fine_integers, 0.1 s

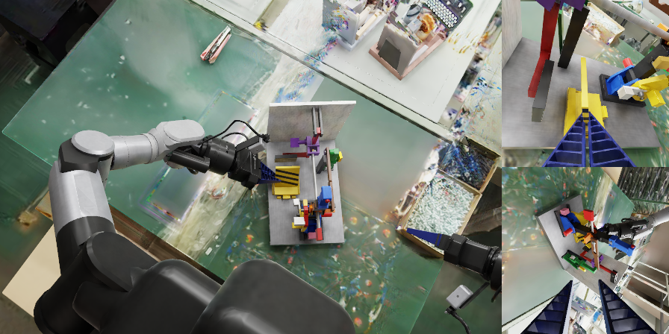R 385 -211 288, -5 77 -64, -28 60 75, 36. L 392 109 64, 31 -84 -44, -76 -50 42, 6. Camera 118 25 1130, 24 15 -96, 53 -85 0
38479,-21079,28759,-4222,27474,13051,3582,39150,10921,6394,20037,-7614,8819,576

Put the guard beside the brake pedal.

38488,-21084,28754,-4224,27461,13067,3708,39239,10981,6270,20109,-7670,9004,0
